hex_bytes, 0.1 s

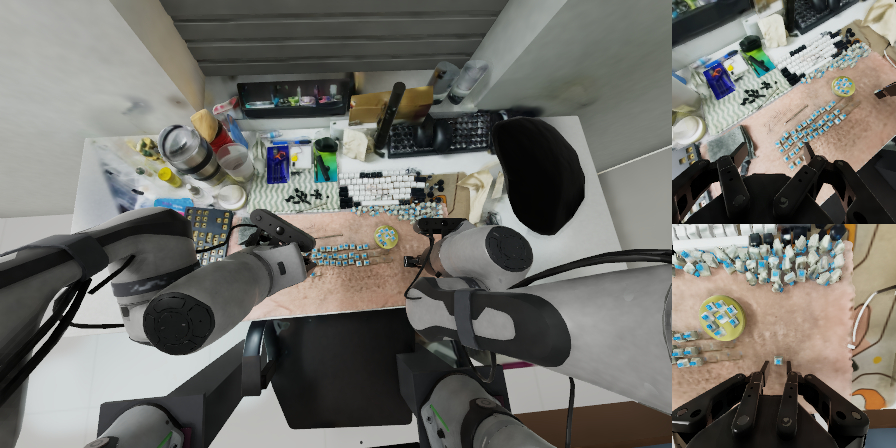R 262 690 38, 0 100 -1, 100 0 -1, 31. L -80 592 73, 22 91 34, 86 -1 -52, 88. Camera 714, 4 98 21, 100 -4 0

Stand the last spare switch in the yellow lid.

800800800800800800B09800800800800800800000
